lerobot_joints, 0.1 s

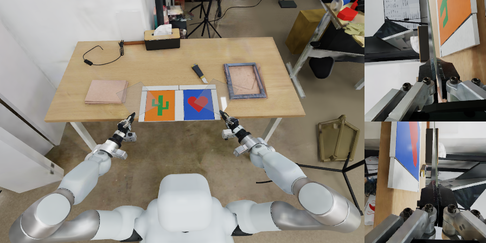R joints -57 -58 9 134 33 15 43, 494 -206 49, 88 47 -2, 2 0 100, 2. L joints 57 59 -5 -132 -36 -15 -41, 505 239 46, 91 -42 -3, -3 0 -100, 2. Camera -101 4 886, 55 -1 -84, -4 -100 -2
{"right_j1.pos": -57.2, "right_j2.pos": -58.0, "right_j3.pos": 8.8, "right_j4.pos": 133.6, "right_j5.pos": 33.4, "right_j6.pos": 15.1, "right_j7.pos": 42.9, "right_grip.pos": 2, "left_j1.pos": 57.2, "left_j2.pos": 58.6, "left_j3.pos": -5.1, "left_j4.pos": -131.8, "left_j5.pos": -35.8, "left_j6.pos": -14.5, "left_j7.pos": -41.5, "left_grip.pos": 2}

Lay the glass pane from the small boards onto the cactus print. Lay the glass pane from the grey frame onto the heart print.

{"right_j1.pos": -57.9, "right_j2.pos": -51.5, "right_j3.pos": 7.3, "right_j4.pos": 126.2, "right_j5.pos": 20.2, "right_j6.pos": 26.7, "right_j7.pos": 42.7, "right_grip.pos": 0, "left_j1.pos": 57.8, "left_j2.pos": 53.5, "left_j3.pos": -3.8, "left_j4.pos": -125.2, "left_j5.pos": -23.0, "left_j6.pos": -25.5, "left_j7.pos": -42.3, "left_grip.pos": 0}
